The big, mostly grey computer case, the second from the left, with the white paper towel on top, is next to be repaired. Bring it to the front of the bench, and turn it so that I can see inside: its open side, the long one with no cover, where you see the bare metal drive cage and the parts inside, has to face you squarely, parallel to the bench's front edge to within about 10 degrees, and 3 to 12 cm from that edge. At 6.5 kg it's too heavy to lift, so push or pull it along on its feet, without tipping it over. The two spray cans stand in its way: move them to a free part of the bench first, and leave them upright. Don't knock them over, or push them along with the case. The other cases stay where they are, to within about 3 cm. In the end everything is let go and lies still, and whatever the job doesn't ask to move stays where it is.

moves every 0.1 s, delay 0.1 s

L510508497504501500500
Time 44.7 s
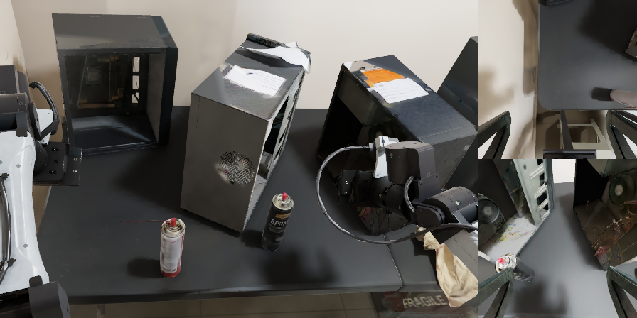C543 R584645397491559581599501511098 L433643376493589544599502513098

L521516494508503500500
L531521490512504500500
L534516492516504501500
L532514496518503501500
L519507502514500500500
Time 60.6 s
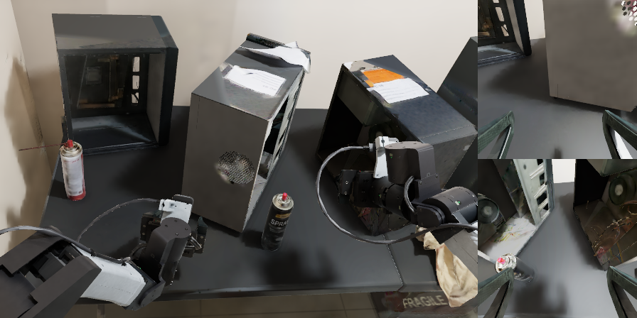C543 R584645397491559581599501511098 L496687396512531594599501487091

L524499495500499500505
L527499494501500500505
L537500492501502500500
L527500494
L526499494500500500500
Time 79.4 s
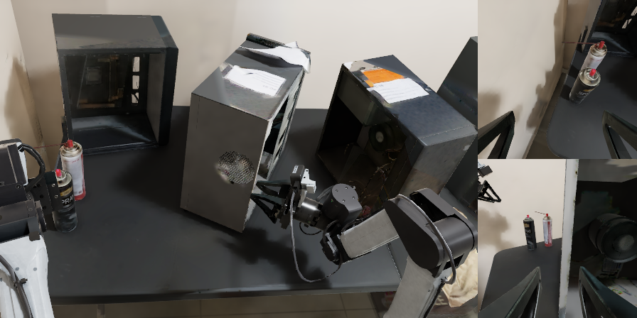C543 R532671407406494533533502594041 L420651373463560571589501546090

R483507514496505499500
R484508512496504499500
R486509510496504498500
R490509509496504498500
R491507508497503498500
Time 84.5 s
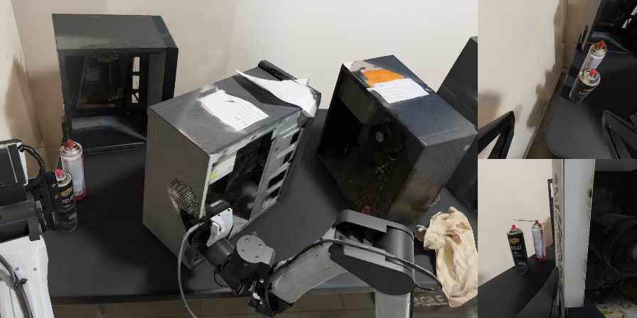C543 R494672386433491574573507568004 L420651373463560571589501545090

R498505495501513496497
R499505495501513496497
R500505495500513496497
R500506495501513496497
R501506496501513496497
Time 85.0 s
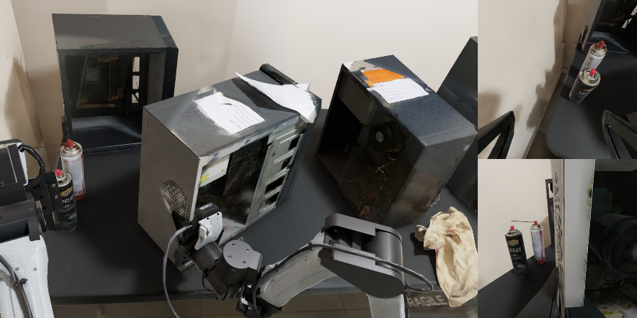C543 R490672384437491577577507563004 L420651373463560571589501545090

R504506497501512496497
R507505498500510496497
R508505498500510496497
R509505499500509496497
R509505499500509496497
R509505498500509496497
R509505499500509496497
R509505499500509496497
R509506500500512496497
R510506501500515496497
R510506503499520496497
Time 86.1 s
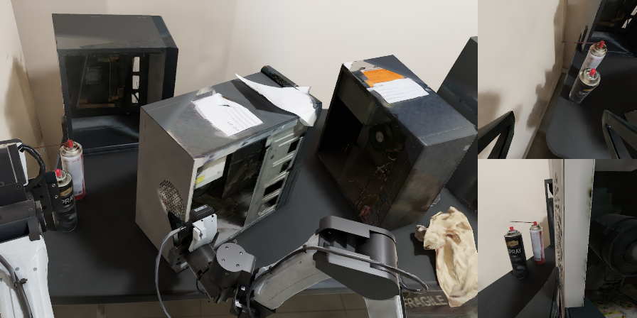C543 R488672384440491579579506561004 L420651373463560571589501545090

R512507506499525497497
R510507506498528497497
R509508506498531497497
R508508504498531497497
R507508503498530496497
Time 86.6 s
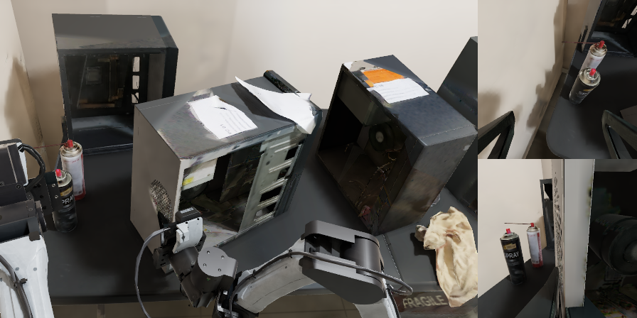C543 R482672383448490585585507553004 L420651373463560571589501545090

R508508502497529496497
R507509502497528496496
R506509502496528496496
R505510502496528495496
R505511503495529495496
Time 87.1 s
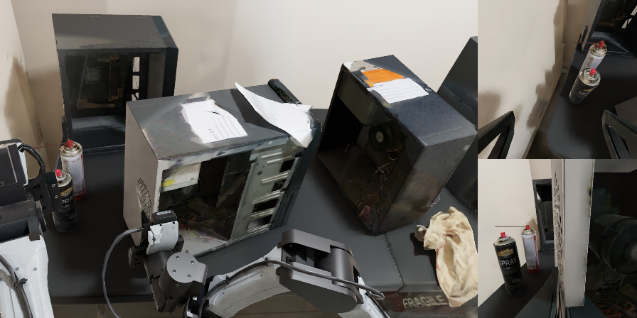C543 R473672383461489591591507540005 L420651373463560571589501545090

R505512503495529495496
R506512505495530495496
R507513506494530495496
R510514509493531495496
R512515512492531495496
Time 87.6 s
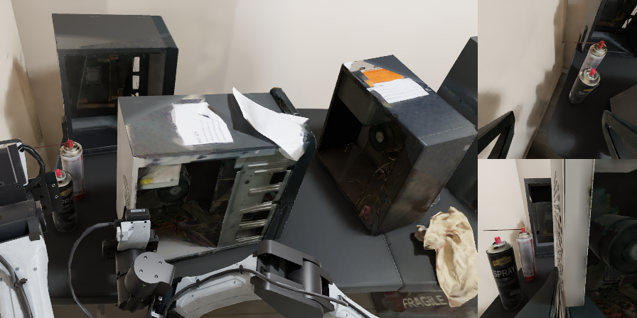C543 R464673385476489596597507525005 L420651373463560571589501545090

R516516515491530495496
R521517517490529495496
R526517515490525495496
R526517514490523495496
R527517515490523496496
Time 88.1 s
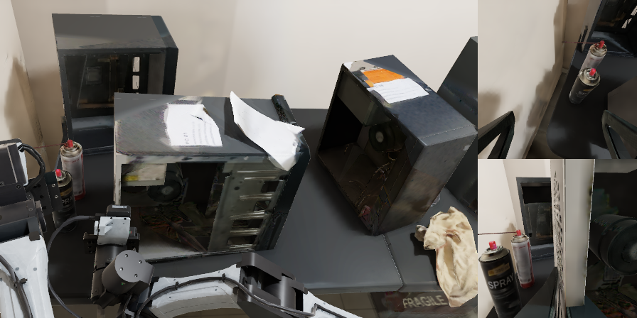C543 R459673387486488598599507514005 L420651373463560571589501545090

R526517517490523496496
R527517516490522496496
R528517516490521496496
R528517517490521496496
R527517518490521496496
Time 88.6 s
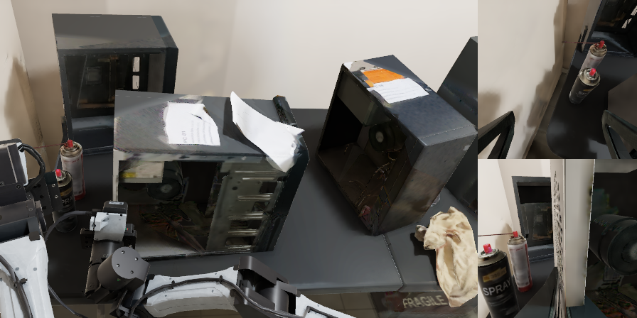C543 R457673390491488599599507510005 L420651373463560571589501545090

R528517516490520496496
R528517514490519496496
R529517513490518496496
R529517513490518496496
R529517513490518496496
R529518512490518496496
R529518512490518496496
R529517512490518497496
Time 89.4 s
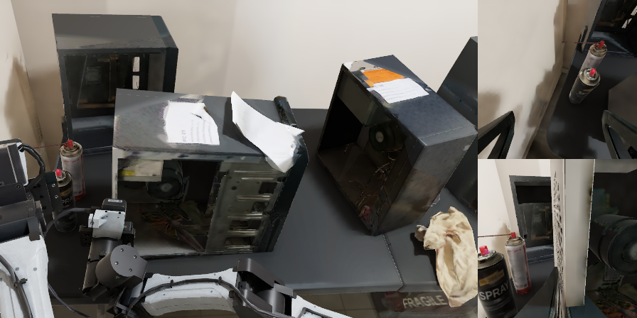C543 R457673391492488599599507509005 L420651373463560571589501545090

R528517511490518497496
R529517511490518497496
R528517511490518497496
R528517510491518497496
R529517510491519497496
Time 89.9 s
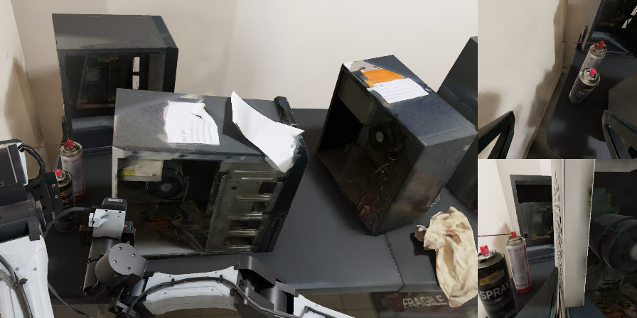C543 R457673391491489599599507509004 L420651373463560571589501545090

R529516508491519497496
R529516508491519497496
R529516508491518497496
R528517506491518497497
R528516505491518497497
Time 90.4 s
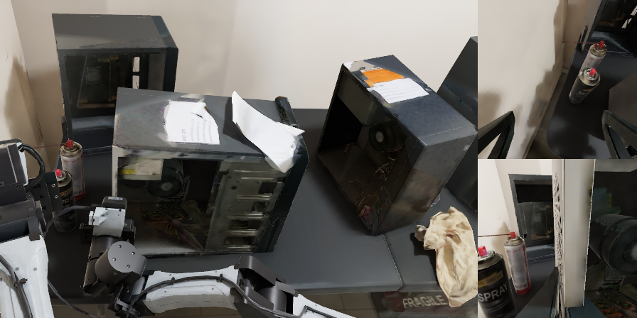C543 R457673392492489599599507509004 L420651373463560571589501545090

R529516505491518498497
R520512502494511497497
R512507499496504497497
R506504497498499497514
R501501495500495497509
R499501495501495500540
R495501495502494503531
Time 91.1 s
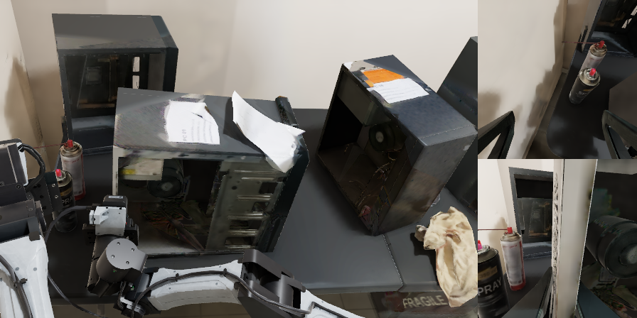C543 R459673392492492599600499508021 L420651373463560571589501545090

R491498493502492506518
R483491487504488508500
R483491487504488508500
R483491487504488507500
R485491477503486507500
R487490468502484506500
R490490454500482505507
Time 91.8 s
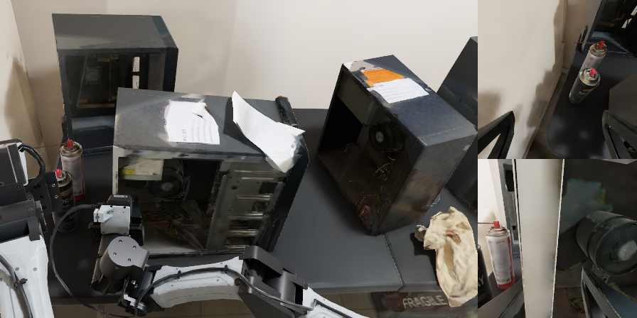C543 R462676394494493600600495506046 L420651373463560571589501545090

R492490441498482506507
R490490443498484507500
R497488442496483508500
R504486441495480508500
R504484446495481509500
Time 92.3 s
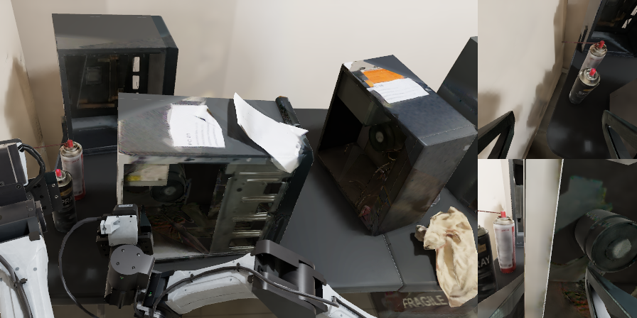C543 R466676387486498599598489514054 L420651373463560571589501545090

R513481455494483510500
R518479465493483512500
R527478473492484512500
R534476479492487512500
R537474487491490512500
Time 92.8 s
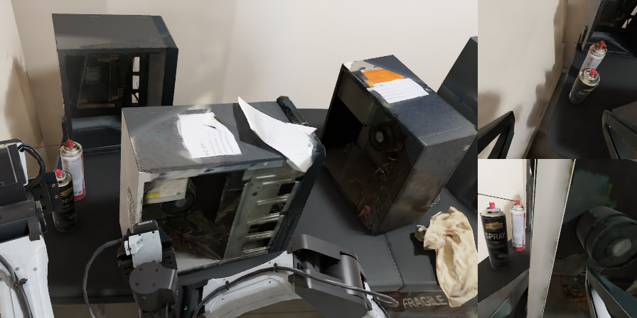C543 R476676375470506595594485530054 L420651373463560571589501545090

R540473492491492512500
R542471496491494513500
R545469499492496513500
R546468502492498514500
R548466506492501514500
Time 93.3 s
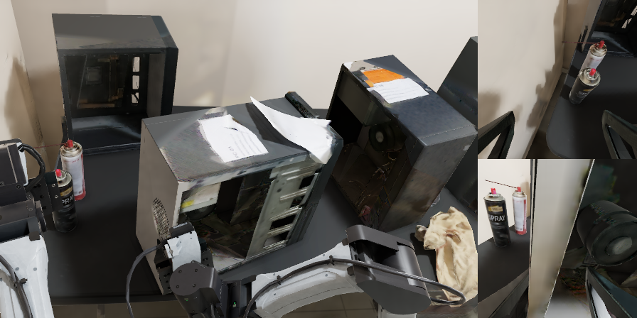C543 R492676371459517590589484543055 L420651373463560571589501545090

R549464511492504515500
R550463514492505514500
R551463517493507514500
R553463519493508514500
R553463519494509515500
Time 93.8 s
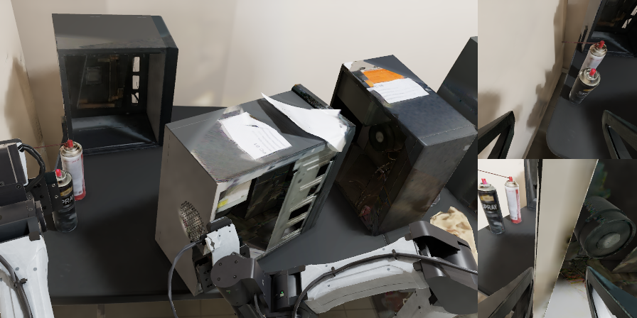C543 R509672371457527586586485548055 L420651373463560571589501545090

R554463519494510515500
R553463519495510515500
R551463517495510514500
R549464516495510514500
R548464515495509515500
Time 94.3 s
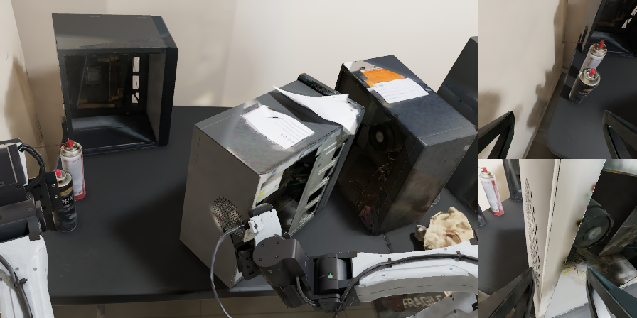C543 R528668376462536585588486545055 L420651373463560571589501545090

R546466513495508515500
R545466511496508515500
R543466510496507515500
R541467510496506515500
R539466509496505516500
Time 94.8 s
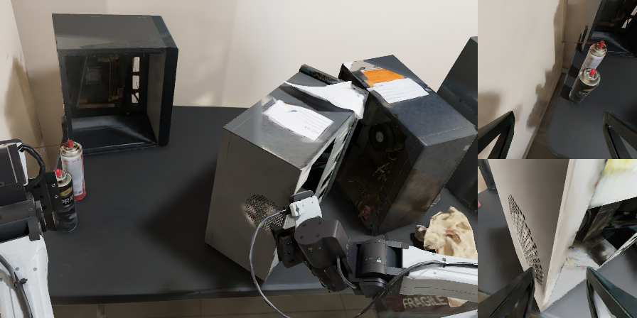C543 R548664380470544585591486540054 L420651373463560571589501545090

R536466508497504516500
R532465508498504515500
R520466507500503515500
R515465506501503515500
R509465505502501516500
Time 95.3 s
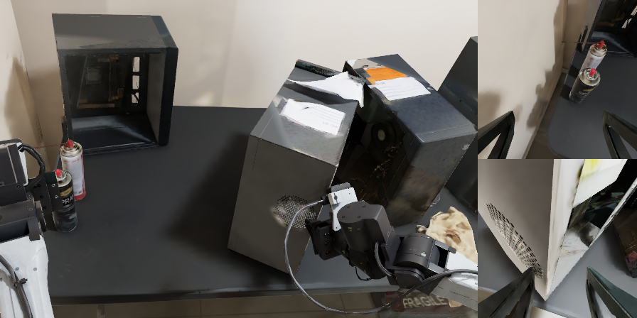C543 R566663382476551582593487535054 L420651373463560571589501545090

R506464505502500516500
R503464504503500516500
R498464504504499516500
R493464504505498517500
R490464504506497518500
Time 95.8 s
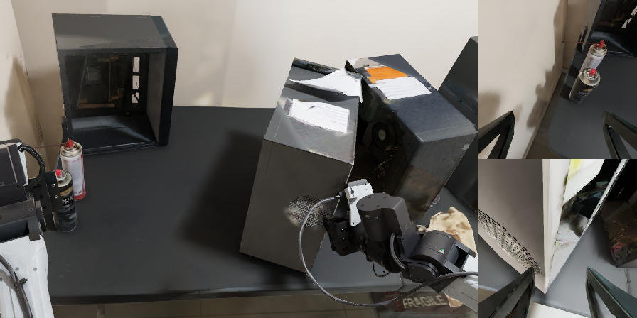C543 R575662383481556581594487532054 L420651373463560571589501545090

R489464504506497518500
R488464504506497518500
R488463504507496518500
R485463504508496518500
R481463503508496519500
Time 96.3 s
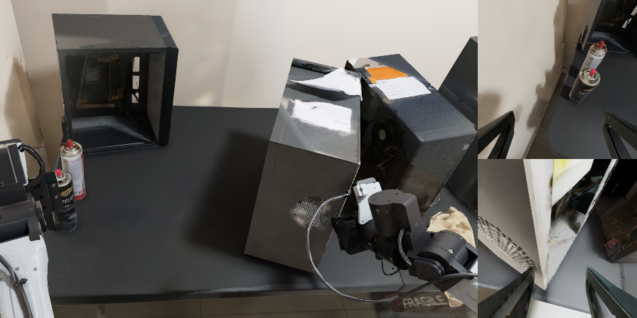C543 R579661384482558580594487531054 L420651373463560571589501545090

R478463503509496519500
R477463503509495519500
R477463504509495519500
R477463504509495519500
R476463503509495519500
R477463503509495519500
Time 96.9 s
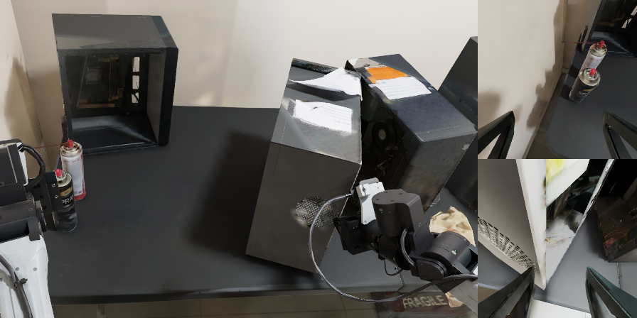C543 R580661384483558580594487530054 L420651373463560571589501545090

R485476500507498515504
R493489497506500511500
R499501494504501507500
R495503491507501512500
R488502488509500518500
R469502488512492524515
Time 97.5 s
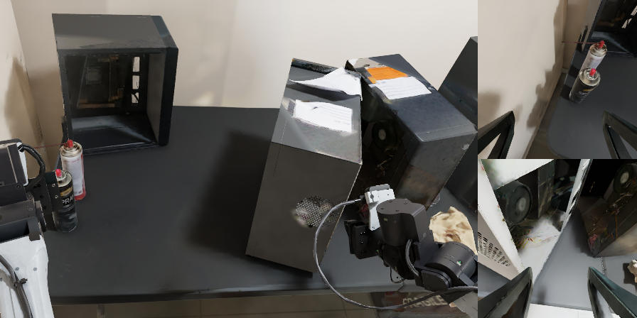C543 R588663383495553585596480518058 L420651373463560571589501545090

R453499492515486529515
R445499499515483528517
R442495502514482528509
R444487501511481527505
R444482500510479526500
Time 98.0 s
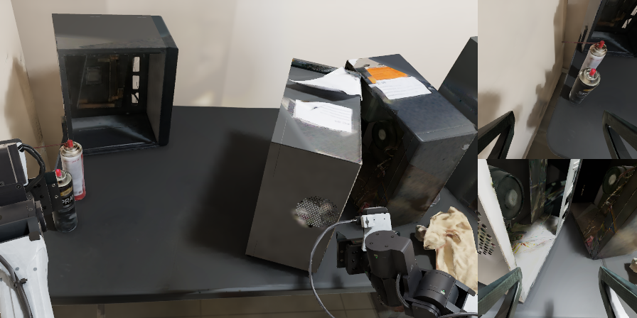C543 R588671383498538592597480510081 L420651373463560571589501545090

R443481498509478525500
R440483497508476525500
R437485496506474525500
R437484494504472524500
R434485493504470524505
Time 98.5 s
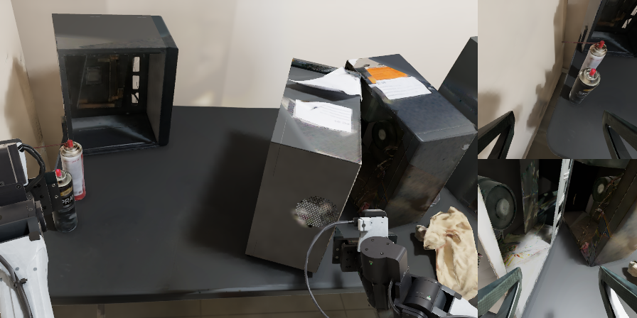C543 R589672385504528596598480502081 L420651373463560571589501545090

R432487493504469524505
R429488493504468524500
R430488492502468523500
R433487491501467522500
R435486489500467521500
